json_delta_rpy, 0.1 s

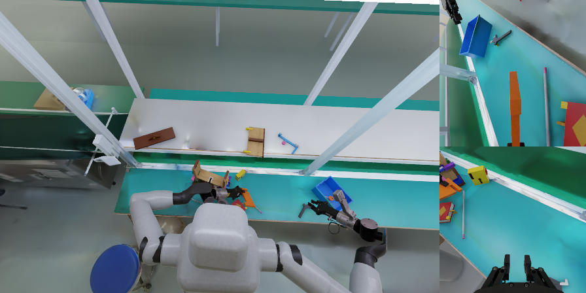R 259 -496 184, 55 56 -62, 60 -78 -18, 21. L 317 -127 105, 24 -80 -55, -55 36 -76, 10. Camera 12 8 1196, 49 1 -87, 6 -100 2

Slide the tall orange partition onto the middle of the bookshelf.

{"left": {"position": {"x": 11.3, "y": -3.7, "z": -1.7}, "rotation": {"roll": -0.6, "pitch": -2.8, "yaw": 4.3}, "grip": 0.00}}
